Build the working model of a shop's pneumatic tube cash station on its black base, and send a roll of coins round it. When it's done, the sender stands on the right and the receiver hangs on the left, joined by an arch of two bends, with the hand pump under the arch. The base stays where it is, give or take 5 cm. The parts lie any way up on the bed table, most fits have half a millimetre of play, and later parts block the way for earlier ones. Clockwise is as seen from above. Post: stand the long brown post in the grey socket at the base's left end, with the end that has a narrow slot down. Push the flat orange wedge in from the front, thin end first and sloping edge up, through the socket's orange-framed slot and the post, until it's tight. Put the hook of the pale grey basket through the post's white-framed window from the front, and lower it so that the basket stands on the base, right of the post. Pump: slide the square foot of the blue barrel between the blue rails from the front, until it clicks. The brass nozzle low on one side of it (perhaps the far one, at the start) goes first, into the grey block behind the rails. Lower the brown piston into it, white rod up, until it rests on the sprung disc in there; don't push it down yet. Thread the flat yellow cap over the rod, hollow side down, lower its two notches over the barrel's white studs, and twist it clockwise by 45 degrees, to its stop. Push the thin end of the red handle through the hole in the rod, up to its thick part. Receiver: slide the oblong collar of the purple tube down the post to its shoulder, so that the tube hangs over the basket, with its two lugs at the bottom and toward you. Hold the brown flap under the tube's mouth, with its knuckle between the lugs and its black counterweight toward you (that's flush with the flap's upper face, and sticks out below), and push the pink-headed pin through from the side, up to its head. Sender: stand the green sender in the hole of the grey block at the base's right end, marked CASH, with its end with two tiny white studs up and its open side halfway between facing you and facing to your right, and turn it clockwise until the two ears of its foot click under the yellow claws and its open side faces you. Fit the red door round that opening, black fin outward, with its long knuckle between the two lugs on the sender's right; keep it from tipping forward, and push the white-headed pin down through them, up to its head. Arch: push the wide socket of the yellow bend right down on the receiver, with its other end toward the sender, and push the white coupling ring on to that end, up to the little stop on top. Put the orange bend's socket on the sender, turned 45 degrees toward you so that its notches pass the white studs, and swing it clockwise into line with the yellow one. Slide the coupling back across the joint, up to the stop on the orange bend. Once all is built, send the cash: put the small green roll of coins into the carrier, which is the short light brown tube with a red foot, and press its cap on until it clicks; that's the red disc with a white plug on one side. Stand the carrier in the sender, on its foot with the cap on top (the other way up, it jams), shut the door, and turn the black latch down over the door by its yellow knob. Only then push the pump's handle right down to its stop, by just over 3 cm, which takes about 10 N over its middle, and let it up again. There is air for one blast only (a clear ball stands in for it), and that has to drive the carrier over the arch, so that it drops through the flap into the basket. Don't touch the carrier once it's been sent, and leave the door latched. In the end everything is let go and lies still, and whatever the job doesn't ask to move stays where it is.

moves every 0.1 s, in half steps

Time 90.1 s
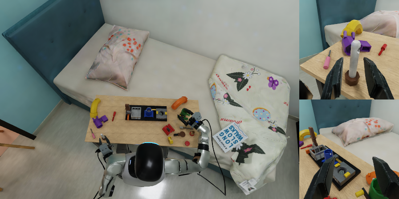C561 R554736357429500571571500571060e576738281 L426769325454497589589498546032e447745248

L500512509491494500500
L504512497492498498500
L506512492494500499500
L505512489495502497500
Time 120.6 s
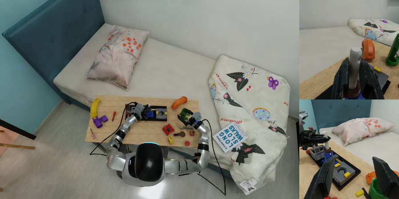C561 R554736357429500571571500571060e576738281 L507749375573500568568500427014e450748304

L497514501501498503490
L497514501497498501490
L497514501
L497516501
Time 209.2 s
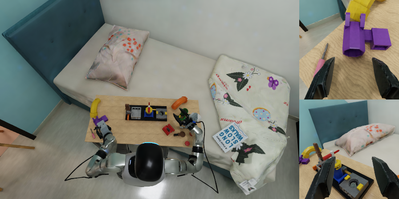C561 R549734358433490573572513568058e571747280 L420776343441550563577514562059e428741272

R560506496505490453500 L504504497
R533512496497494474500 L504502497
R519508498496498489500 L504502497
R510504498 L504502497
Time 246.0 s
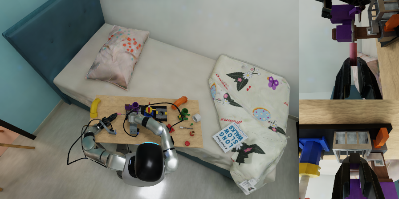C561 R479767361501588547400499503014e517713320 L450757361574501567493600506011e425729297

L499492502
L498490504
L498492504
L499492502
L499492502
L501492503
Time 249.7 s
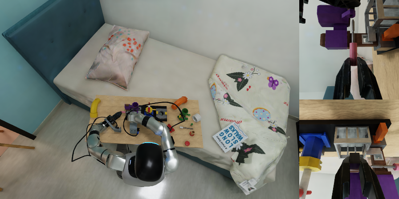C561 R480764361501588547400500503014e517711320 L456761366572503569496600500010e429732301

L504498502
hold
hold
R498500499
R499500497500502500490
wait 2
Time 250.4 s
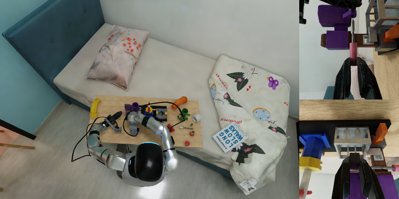C561 R480764361501588547400500504014e517711320 L456761366572502569496600501010e429732301

hold
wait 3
L500500500501500498490
L500502500500498496490
L503502499
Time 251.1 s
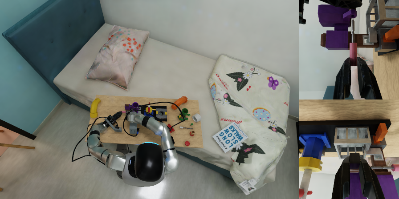C561 R480764361502588547400500504014e517711320 L457761366572501569498600501010e429733301

L504500500
L506498501
L506496501
L506498501
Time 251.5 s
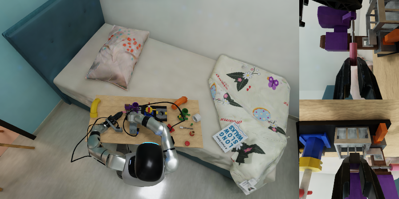C561 R480764361502588547400500504014e517711320 L458761366572501570499600500010e429733300

L508498502
L505496503
L506498501
L507498499
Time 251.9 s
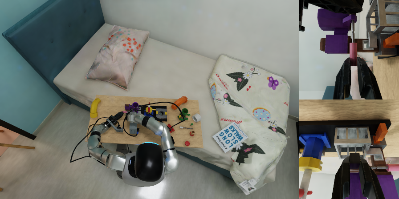C561 R480764361502588547400500504014e517711320 L459761366572501570499600500010e429734300

L507498499
L507498499
L508498497
L505498498
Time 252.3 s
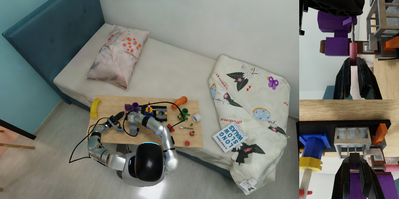C561 R480764361502588547400500504014e517711320 L461761366571500570499600501010e428734299

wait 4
L502500501
L504500500
L506500501
L509500500
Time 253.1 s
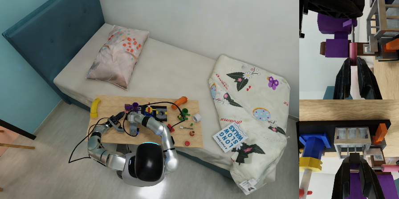C561 R480764361502588547400500504014e517711320 L461761366572501570498600501010e428734299

L509500500
L512500499
L510500498
L507500499
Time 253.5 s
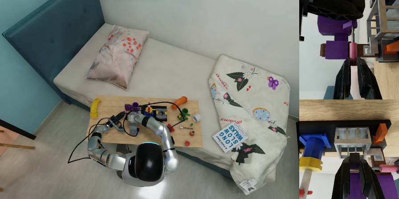C561 R480764361502588547400500504014e517711320 L462761366571501570498600501010e428734298

L505500498
L505500498
L505500498
L504500497
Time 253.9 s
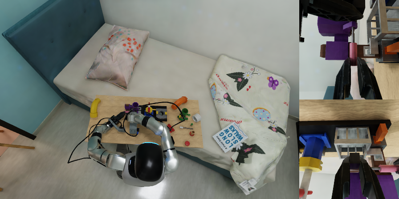C561 R480764361502588547400500504014e517711320 L462761366571501570498600501010e428734298

hold
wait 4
L510500498
L516500499
L520500501
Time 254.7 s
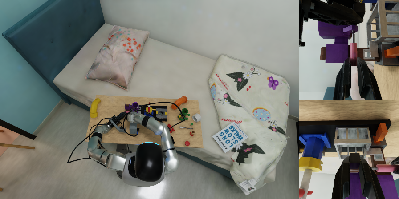C561 R480764361502588547400500504014e517711320 L464761366572501570498600501010e428735297

L520500501
L513500502
L505500503
hold
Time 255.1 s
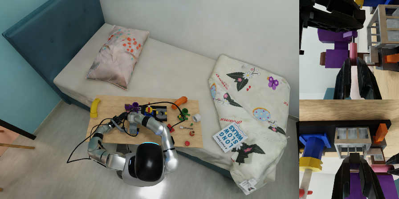C561 R480764361502588547400500504014e517711320 L466761366572501569498600501010e428735297

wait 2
L508500502
L517500502
L521498499500502500491
L523500498
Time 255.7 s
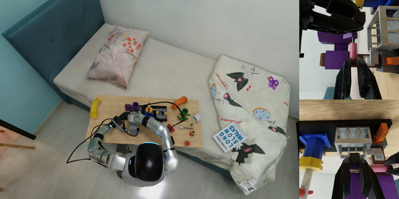C561 R480764361502588547400500505014e517711320 L467761366571500570499600501010e428736296

L530498495498508499491
L535498493499510497491
L534496495499510497491
L532496494499510497491
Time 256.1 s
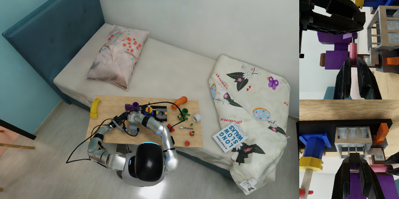C561 R480764361502588547400500505014e517711320 L467761366571501571498600501010e428736296

L532498494499510497491
L532496494500510496491
L532496494499510497491
L532498494499510497491
L532498494499510497491
L532496494500510496491
L532498494499510497491
L530498493499510497491
L532498494499510497491
L532498494499510497491
L532498494499510497491
R498500499500500500514 L532498494499510497491
R498500499500500500505 L532498494499510497491
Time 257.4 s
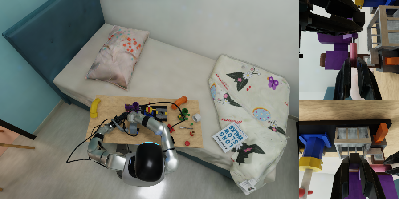C561 R479764361502588547400500504018e517711320 L467761366571501571498600501010e428736296

L532496494499510497491
R507502504 L532496494499510497491
R504502504 L532496494500510496491
R504502504 L532496494500510496491
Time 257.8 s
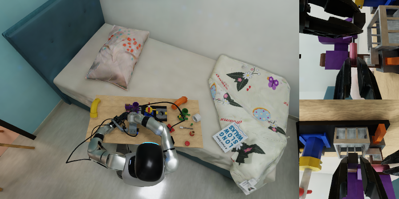C561 R479764361502588547400500504019e517711319 L467761366570501571498600501010e428736296

R504502504 L530498493499510497491
R504502504 L530498493499510497491
R504502504 L532498494499510497491
R504502504 L532498494499510497491
R504502504 L530498493499510497491
R504502504 L530498493499510497491
R504502502 L532498494499510497491
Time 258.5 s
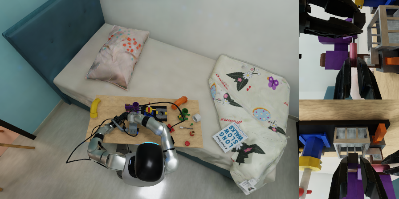C561 R479764361502588547400500504019e517711319 L467761366570501571498600501010e428736296

L532498494499510497491
L532498494499510497491
L530498493499510497491
L530498493499510497491
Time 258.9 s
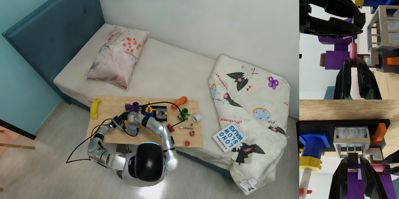C561 R479764361502588547400500504019e517711319 L467761366570501571498600501010e428736296

L532498494499510497491
L532498494499510497491
L532498494499510497491
L525500495499510497491
L521500499499508497491
L524502496499508497491
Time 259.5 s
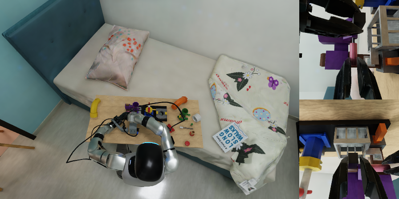C561 R479764361502588547400500504019e517711319 L467761366571500571499600501010e428736296

L527502496498510499491
L533500492498512499491
L539500488497514496491
L537498489499514497491
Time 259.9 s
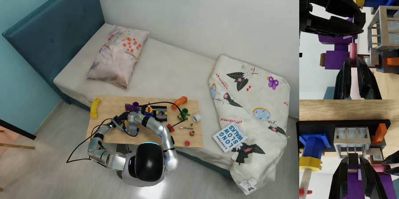C561 R480764361502588547400500504019e517711320 L467761366571500570499600501010e428736297

L537498489499514497491
L537500489499512497491
L536500491497512496491
L536498491497512496491
L534500490497512496491
L536498491499514497491
L536498491499514497491
L534500490498512499491
L534498490499512497491
L536498491499512497491
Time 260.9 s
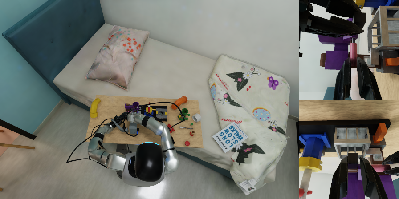C561 R480764361502588547400500504019e517711320 L467761366571500570499600501010e428736297

L536498491497512496491
L536498491497512496491
L536498491499512497491
L536498491499512497491
L530498490499510497491
L525498490498508495491
L527500491498510495491
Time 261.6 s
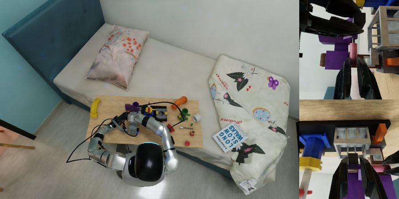C561 R480764361502588547400500504019e517711320 L467761366571500571499600501010e428736297

L527502491496512494491
L527504491496514494491
L527504491497514496491
L526502493498514499491
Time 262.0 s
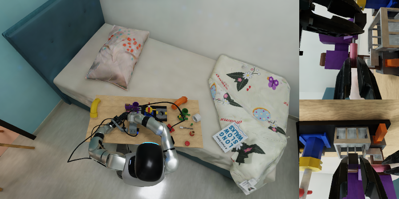C561 R480764361502588547400500504019e517711320 L467761366572498569502600501009e429736298

L526500493499512502491
L526500493499510502491
L526498493498508504491
L527498491499508502491
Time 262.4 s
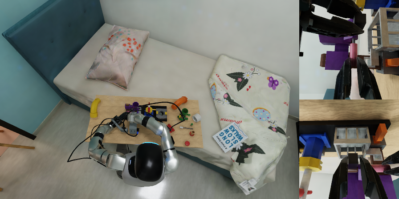C561 R480764361502588547400500504019e517711320 L468761366573500569500600501009e429735298

L527498491500506500491
L526502493499506497491
L521502493498508495492
L512502495497506496492
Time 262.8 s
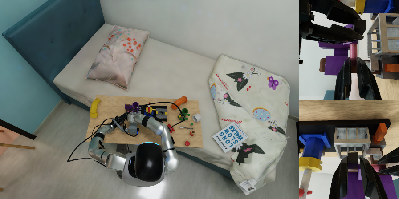C561 R480764361502588547400500504019e517711320 L470761365574499568500600501009e429736297

L514502494498506499492
L514502494498506499492
L514500494498506499492
L514502494498506499492
L514502494498506499492
L514502494498506499492
L514502494498506499492
L514502494498506499492
L512502495498506499492
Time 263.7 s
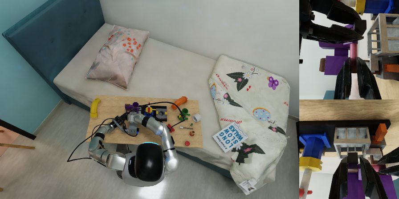C561 R480764361502588547400500504019e517711320 L470761365574499568501600501009e429736298

L512502495
L512500495
L512500495
L512502495
L512500495
L512502495
L512502495
L506500496500502500492
L499500497
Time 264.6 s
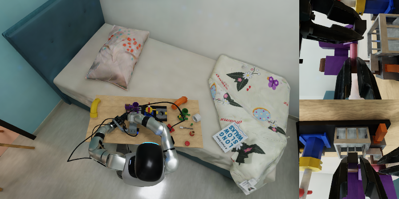C561 R480764361502588547400500504019e517711320 L470761365574499567501600500009e429736298

R500500500500500500518 L501500498500500500518
R500500500500500500518 L501500498500500500518
R500500500500500500510 L497500501502498501513
L488502505
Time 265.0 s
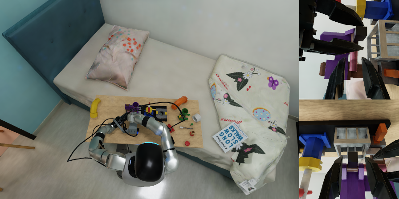C561 R480764361502588547400500504035e517711320 L471761364576499565502600500025e429736297

L488502505
L488502505
L488502505
R501478489 L468502488
R501456476 L447502471501494503500
R514436467500504500523 L422488486489476499535
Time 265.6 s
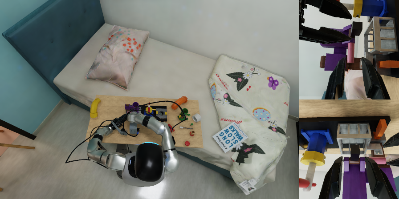C561 R481759360503588548400500505041e520707319 L466762360574501567501600498032e427735294

R529432463498510499523 L410472511479456492535
R572438473498524499512 L415454531462448470521
R601448481498534499500 L428442542453450450500
R624462488501542498500 L440440539447462431500
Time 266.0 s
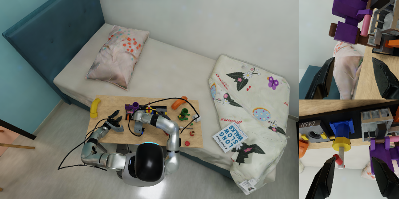C561 R496747357512587547403500523058e532699318 L454756364556508583523594475059e422731288

R627472492501544498500 L445446530447470422500
R635484498502548496500 L449450522447480418500
R635488503500548496500e565480472 L454452515449488414500
R637496508502550496500e557484470 L464452509448500411500
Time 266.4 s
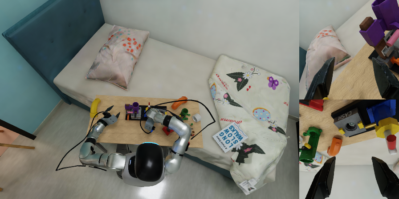C561 R522744358527587542415501552058e546695314 L449748367554510584565559452059e421728287

R638502511499550497500 L470454503447508409500
R640514516501552498500 L481464493450520421500
R639516522501552498500 L494470486458532432500
R628526526502550496500 L506484479474536454500e511518514
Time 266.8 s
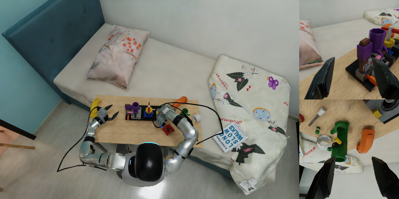C561 R547747360539587530437502578058e555697311 L449743365570504571571510430059e421728288

R619530530504546497500 L515498474484534470500e513524513
R587532528504534497500 L507504481493520487500
R563530527503524499500 L494500495496508498500
R530516520504512497500 L488498501
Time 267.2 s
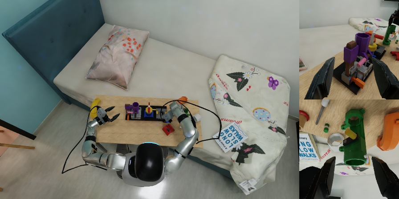C561 R561753363544587521454502589058e556702312 L452743362579499562562500421059e423731290

R512502513 L489498504
R499496506 L489500504
R500496504 L489498504
R498496504 L489498504
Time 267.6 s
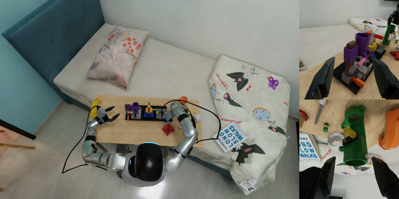C561 R562754364545587521457501590058e556703313 L452743362579499561561500421059e423731290

R497496505 L489498504
R497496505 L489498504
R497496505 L489498504
R498496504 L489498504
R498496504 L489498504
R497496505 L492500503
R497496505 L495500502
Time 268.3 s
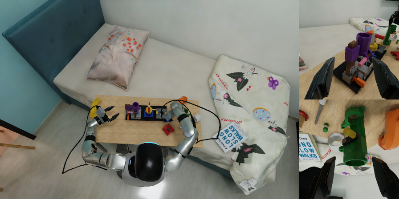C561 R562754364545587521456501590058e556703313 L451743362579500562562500421059e423731290

R498496504
R498496504
R497496505
R506510510501500498500
R515526514503502499500
R519532516
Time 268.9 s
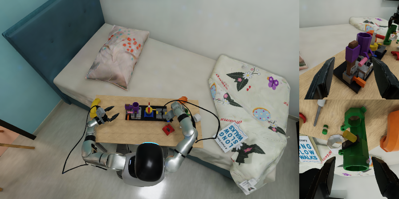C561 R564757365545587520458501591058e556705314 L451743362578500562562500422059e423731290

R517528515
R514524516
R515524514
R510512512502500496460
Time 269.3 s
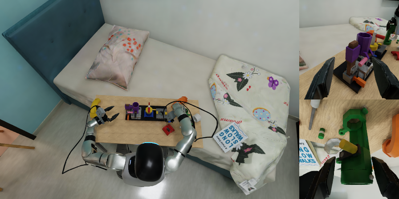C561 R567763366545587520458501591052e556708315 L451743362578500562562500422059e423731290

R504502509502498496460
R502496505502498496460
R500496504501498498460
R500496504501498498460
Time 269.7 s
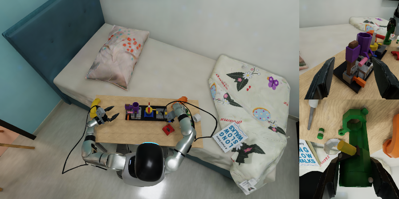C561 R567763367545587520458501591045e555709315 L451743362578500562562500422059e423731290

R500496504
R500496504
R500496504
R498496504
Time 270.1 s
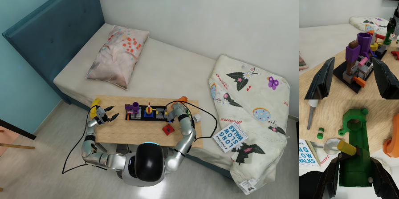C561 R567763367545587520458501591045e555709315 L451743362578500562562500422059e423731290

R498496504
R498496504
R498496504
R498496504
R498496504
R498496504
R498496504
R500496504
R501498503
R501498503
hold
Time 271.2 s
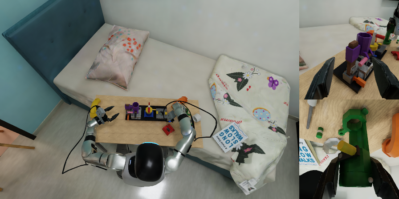C561 R567763367545587520458501591045e555709315 L451743362578500562562500422059e423731290

hold
R497472501500498500490
R495446502500496500490
R466424505500472500490
R438418507499450502490
